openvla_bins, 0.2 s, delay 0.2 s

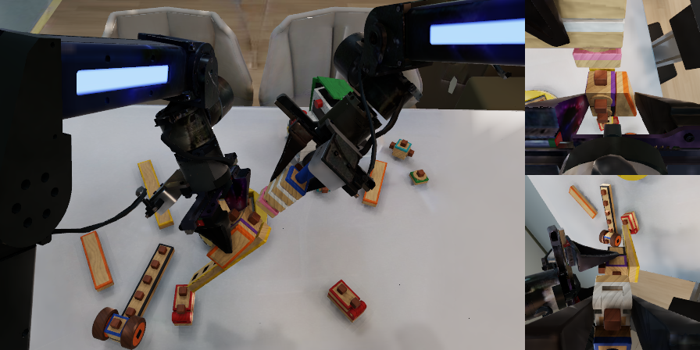R 31 10 528, -68 65 33, 73 66 20, 31. L -40 81 554, 31 84 44, -26 52 -81, 58. Camera 702, 0 -64 -76

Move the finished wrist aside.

126 130 131 128 128 129 0 128 128 128 128 128 128 52
